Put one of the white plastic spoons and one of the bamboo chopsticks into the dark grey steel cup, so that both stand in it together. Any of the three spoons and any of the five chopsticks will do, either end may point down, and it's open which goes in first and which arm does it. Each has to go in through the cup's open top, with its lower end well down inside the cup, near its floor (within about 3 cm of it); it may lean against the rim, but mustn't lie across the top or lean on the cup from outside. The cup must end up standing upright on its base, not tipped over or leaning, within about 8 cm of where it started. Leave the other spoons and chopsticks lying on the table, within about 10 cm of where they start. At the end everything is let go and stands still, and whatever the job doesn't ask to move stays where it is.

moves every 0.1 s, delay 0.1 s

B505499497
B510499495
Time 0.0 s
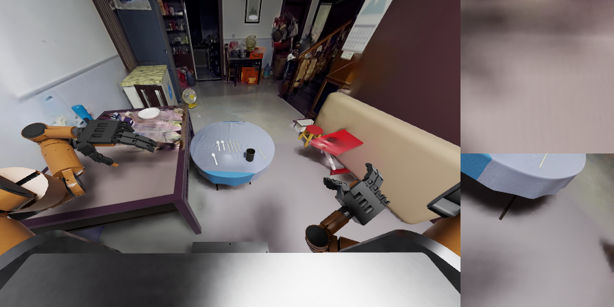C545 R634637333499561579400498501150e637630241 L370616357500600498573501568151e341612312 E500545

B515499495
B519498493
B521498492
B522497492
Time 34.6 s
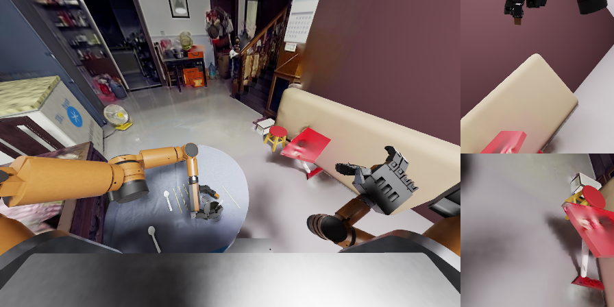C546 R638611337499561579400498500150e644631249 L487663322592533523525499403043e399600328 E500545

L490473498
L498495500
hold
hold
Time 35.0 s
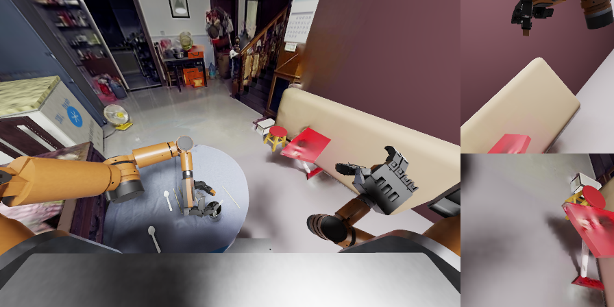C546 R637611337498561579400498500150e644631249 L483653321592532523524499403042e392601328 E500545

hold
L487503504500500503500e492500502
L452506513498499509500e475497507
L413506521496499516500e455493511
L390502523495499521500e445486512
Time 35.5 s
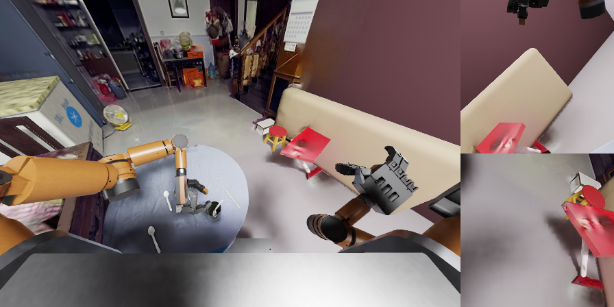C546 R638611337499561579400498500150e644631249 L468655324588542522525500403042e384600330 E500545

L388493518495499522500e445481510
L404487512496499519500e454481506
L438490507497499512500e471487502
L478496502499500504500e490495501
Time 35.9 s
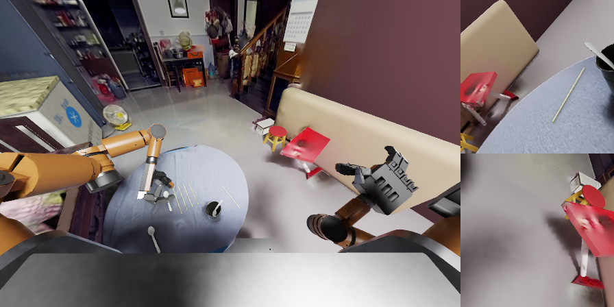C546 R637611337498561579400498500150e644631249 L424651331571568519526500403042e364593333 E500545

L497500501
hold
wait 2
R494503504499498500500e499501502
R476511514495493501500e494503509
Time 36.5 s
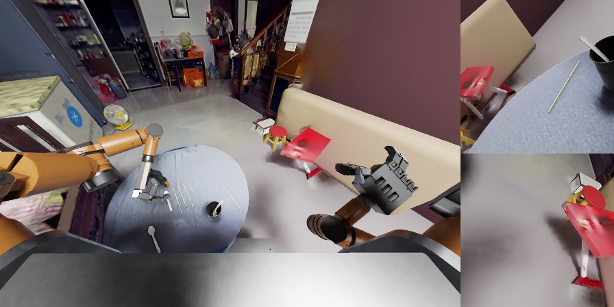C546 R637611337498562579400498499150e643631249 L421651331570569519526500403042e362592334 E500545

R452521526490487501500e487505517
R427527534487480500500e481506525
R406530535485474498500e477506531
R387530530485470495500e472504537
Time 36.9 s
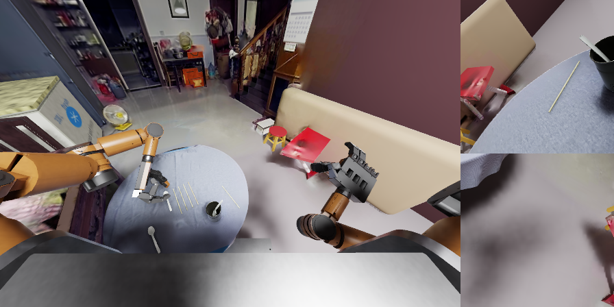C546 R611621350480575564403496475150e637632258 L421651331570569519526500403042e362592334 E500545

R377528520486468492500e468501540
R372525508487465488500e466497541
R375523496490465485500e466493540
R386523487493467483500e465490538
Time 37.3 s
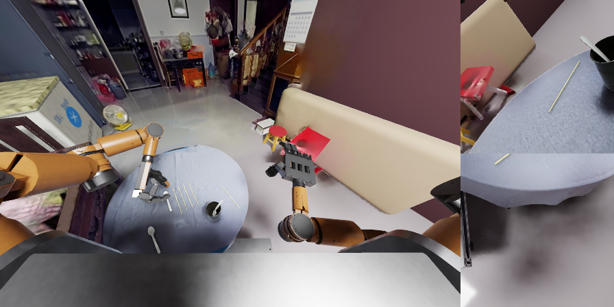C546 R556635356469590530428499431150e623632275 L421651331570569519526500403042e362592334 E500545

R402522482495470482500e467487535
R419520480498474482500e469485531
R437518482500479484500e473485525
R454515486500483486500e479487520
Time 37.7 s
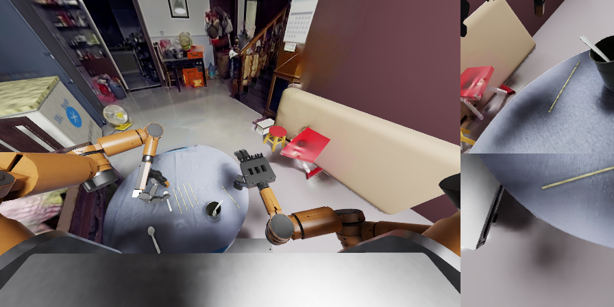C546 R516646348487598513466508406150e610627289 L421651331570569519526500403042e362592334 E500545

R470511491501488489500e485489514
R484506496501494494500e491494508
R494502499e497498503
hold
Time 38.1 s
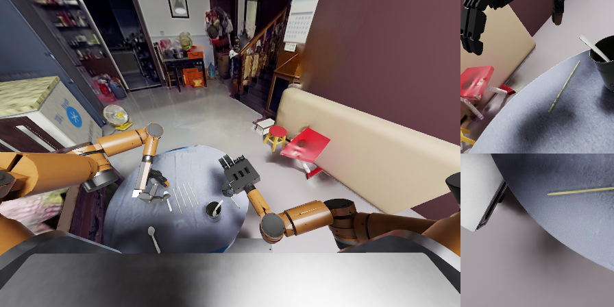C546 R505650344499599512481512402150e604622294 L421651331570569519526500403042e362592334 E500545

hold
hold
hold
R501506499500500500460
R502512499500500500460
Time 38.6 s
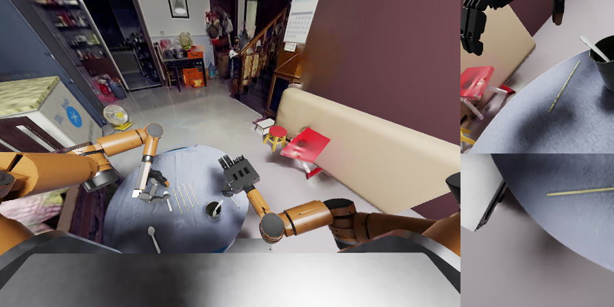C546 R504650344499599512482512402131e603622294 L421651331570569519526500403042e362592334 E500545

R503514500500500500460
R503514500500500500460
R503514499500500499460e501498507
R502514499500500499460e500497508
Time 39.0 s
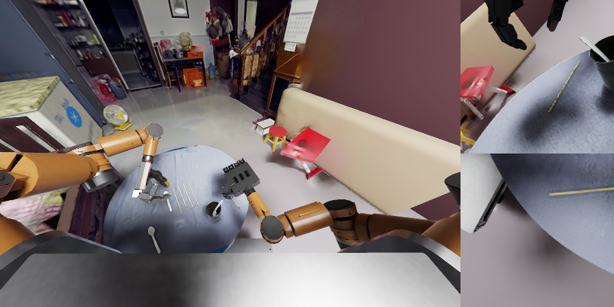C546 R505655344498599512482512402070e604623293 L421651331570569519526500403042e362592334 E500545

R501510500
R502510500
R502513500
R502514500
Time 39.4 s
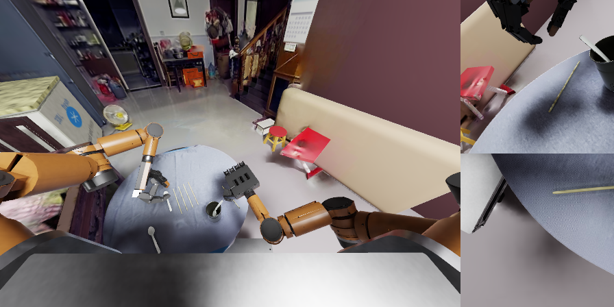C546 R506661344499599512482512402030e604622295 L421651331570569519526500403042e362592334 E500545

R502514500
R502514499e500499504
R502514499e499498504
R502509501
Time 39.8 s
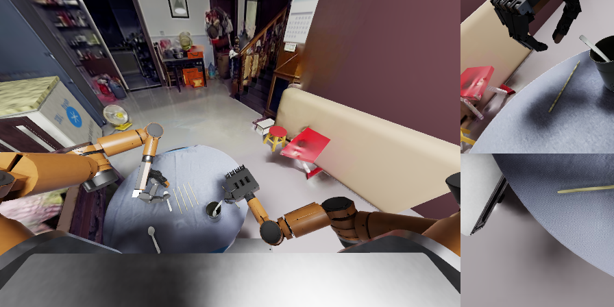C546 R507667343499599512482512402030e604622295 L421651331570569519526500403042e362592334 E500545

R502509500
R502513499
R502514499
R502514500
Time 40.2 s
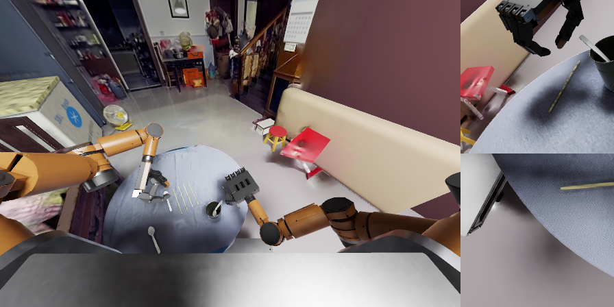C546 R507671343499599512482512402030e604623294 L421651331570569519526500403042e362592334 E500545

R501514500
R501514499e497499501
R501509499e498498503
R501509500
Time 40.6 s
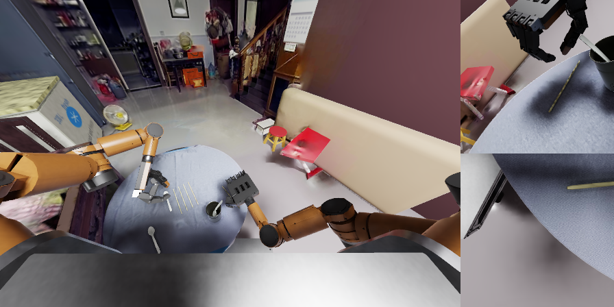C546 R508678343499599512482511402030e603623293 L421651331570569519526500403042e362592334 E500545

R502513500
R502514500
R501513500
R501512499
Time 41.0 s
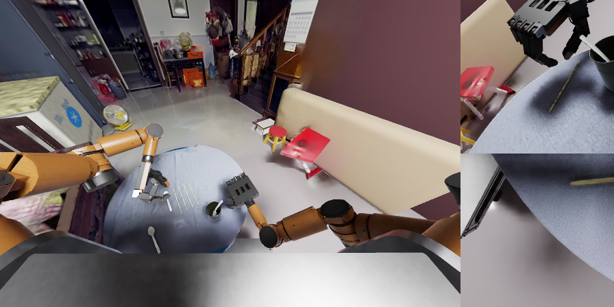C546 R508683343499599512482512402030e601623291 L421651331570569519526500403042e362592334 E500545

R501512499
R501511500
R501506500e497498503
R501505499e497498503
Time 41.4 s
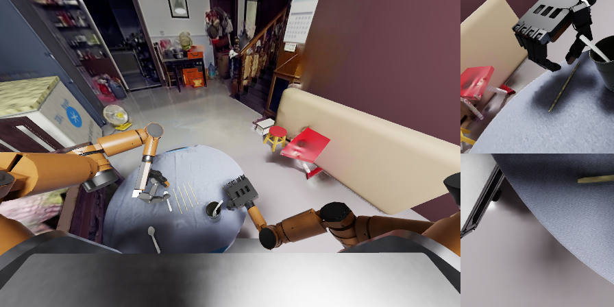C546 R509688343499599512482512402030e600623289 L421651331570569519526500403042e362592334 E500545

R500507500
R500508500
R501507500
R501506499
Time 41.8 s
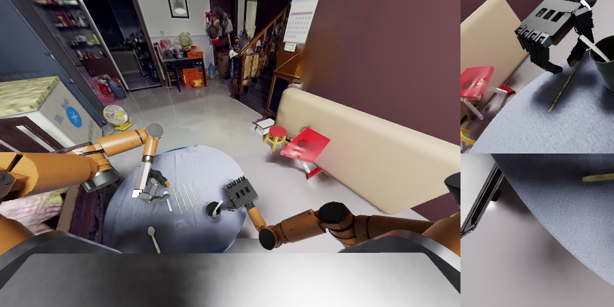C546 R509690343499599512482512402030e598623288 L421651331570569519526500403042e362592334 E500545

R500506499
R500505500
R500505500
R500505500
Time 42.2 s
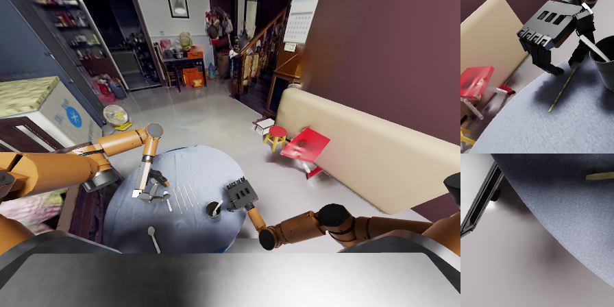C546 R509693343499599512482512402030e597623287 L421651331570569519526500403042e362592334 E500545

R501504499e498498503
R501503499e498498504
R499502501
R500503501
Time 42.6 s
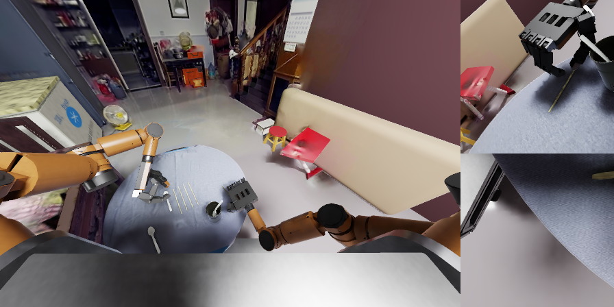C546 R509694343499599512482512402030e596623287 L421651331570569519526500403042e362592334 E500545

R500503500
R500503499
R500502499
R500502500
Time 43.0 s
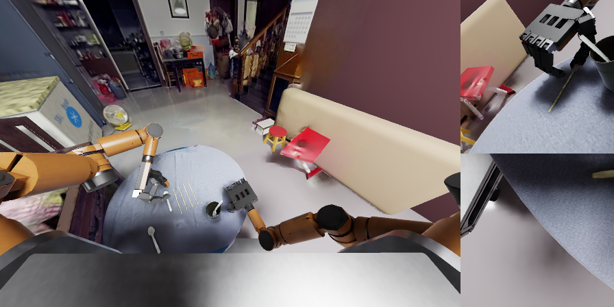C546 R509695343499599512482512402030e595623286 L421651331570569519526500403042e362592334 E500545

R501503500
R501503500
R500503500
R500503499e497498503
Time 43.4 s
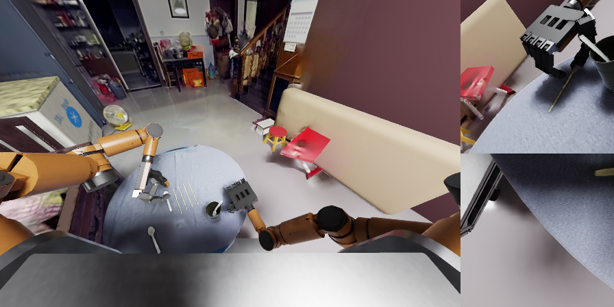C546 R509696343499599512482512402030e595623285 L421651331570569519526500403042e362592334 E500545

R500502499e497498504
R499501500
hold
hold
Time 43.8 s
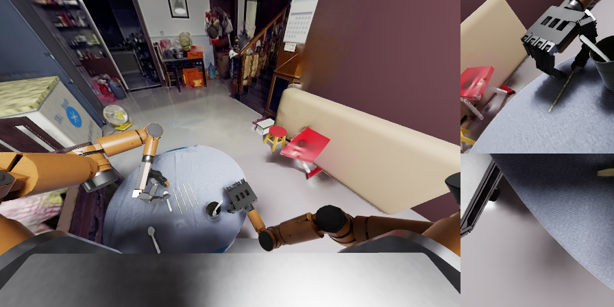C546 R509697343499599512482512402030e594622285 L421651331570569519526500403042e362592334 E500545

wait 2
R500501499
R501501498
R501501498500499501500
R500501498
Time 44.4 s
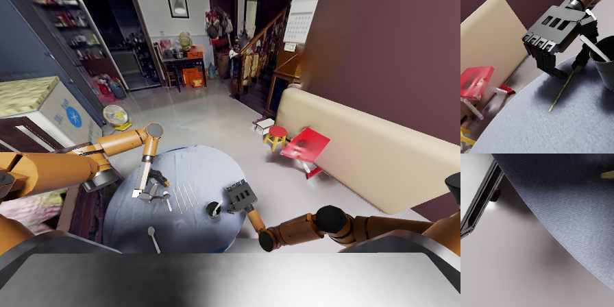C546 R509697342499599512482512402030e594623285 L421651331570569519526500403042e362592334 E500545

R501501498
R501501498
R500502499
R500503500
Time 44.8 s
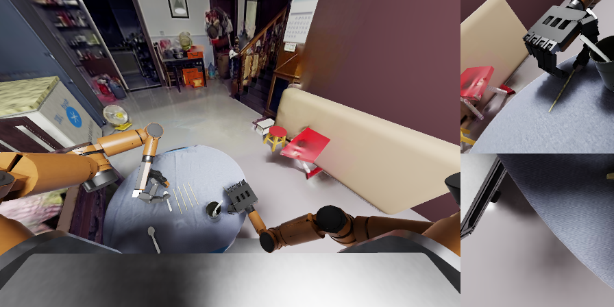C546 R509698342498599512482512402030e594623285 L421651331570569519526500403042e362592334 E500545

hold
R500502500
R500502500
R500502499e495498502
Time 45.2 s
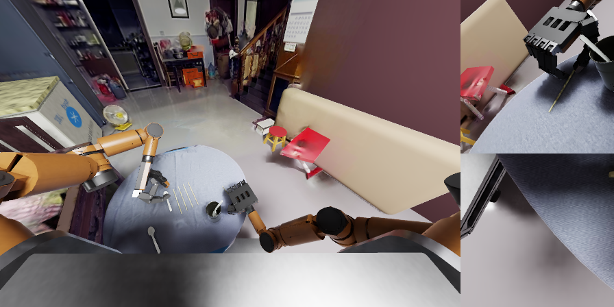C546 R509698342498599512482512402030e594623284 L421651331570569519526500403042e362592334 E500545

R500502500e495498501
R500500500
R500500500
hold
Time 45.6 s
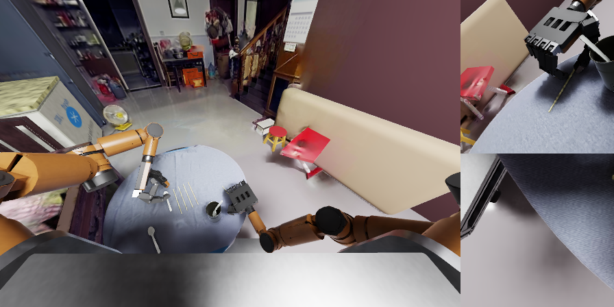C546 R510699341498599512482512402030e593623284 L421651331570569519526500403042e362592334 E500545

hold
hold
R500501500
R500502500
R500503500500500500492
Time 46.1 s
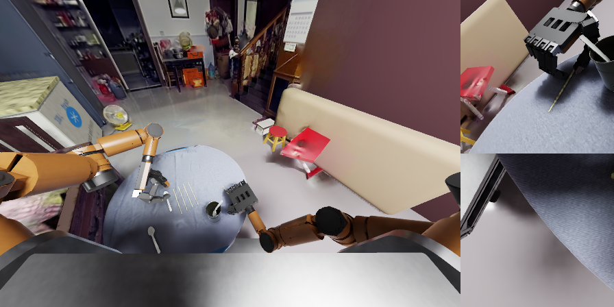C546 R509699342498599512482512402030e593623284 L421651331570569519526500403042e362592334 E500545

R500503500500500500492
R500502500
R500502500500500500494
R500503500500500500494
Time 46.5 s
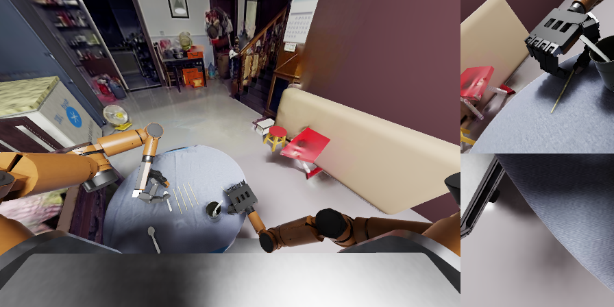C546 R509700342498599513482512402019e592623283 L421651331570569519526500403042e362592334 E500545

R500502500
R500501499500500500496e498499504
R500502500500500500495e498498504
hold
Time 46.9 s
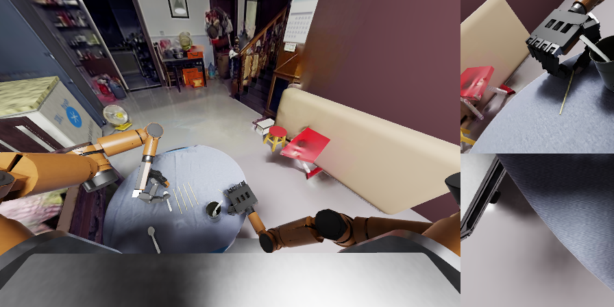C546 R509701341498599512482512402010e592623282 L421651331570569519526500403042e362592334 E500545

hold
hold
hold
R504500499
R507499498500501499500
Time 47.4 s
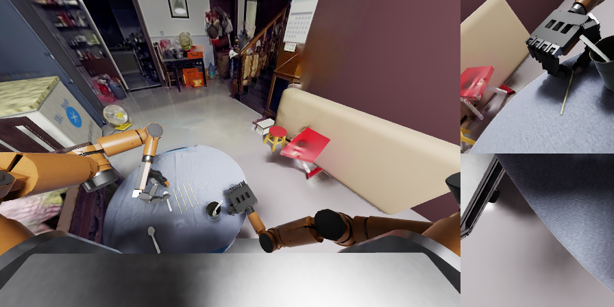C546 R510701341498599513482512402009e592622283 L421651331570569519526500403042e362592334 E500545

R511500498
R512500497
R513501497
R511501498
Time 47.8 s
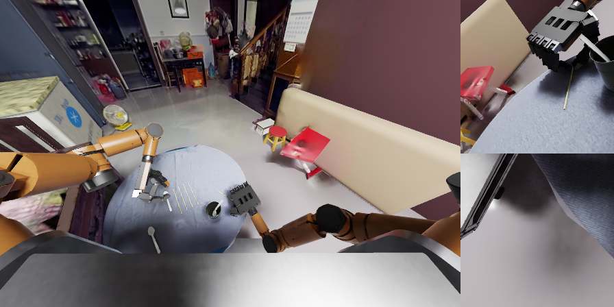C546 R514700340499599513482512402009e595623287 L421651331570569519526500403042e362592334 E500545

R511501498
R513501498
R514501498
R514501497
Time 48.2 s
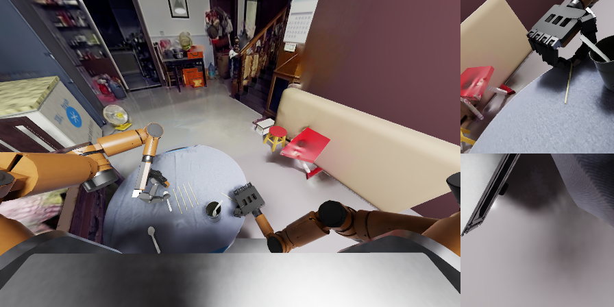C546 R519700339499599513482512402009e600623291 L421651331570569519526500403042e362592334 E500545

R512501497
R512501497
R512501497
R512501498
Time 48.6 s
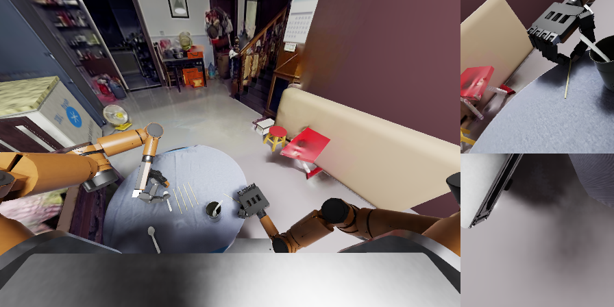C546 R525700337499599513482512402009e604624293 L421651331570569519526500403042e362592334 E500545

R511501498
R510501498
R509501498
R508501498
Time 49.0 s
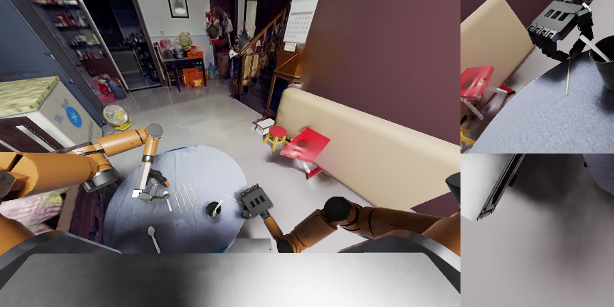C546 R529700336499599513482512402009e608624295 L421651331570569519526500403042e362592334 E500545

R507501498
R506501499
R506501499
R506501499
